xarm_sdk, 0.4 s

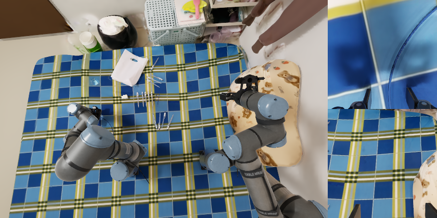R 373 -362 411, 46 0 -89, 1 -100 0, 88. L 399 544 5, 0 -1 -100, -97 22 0, 52. Camera 153 -23 1144, 23 2 -97, -8 -100 -4
right.set_servo_cartesian([373.1, -361.9, 411.3, 179.7, -27.4, 0.7])
right.set_gripper_position(850)
left.set_servo_cartesian([398.7, 544.3, 5.1, 180.0, -0.4, -103.0])
left.set_gripper_position(507)

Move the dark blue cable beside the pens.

left.set_servo_cartesian([398.8, 545.5, 6.9, 180.0, -0.3, -103.0])
left.set_gripper_position(114)
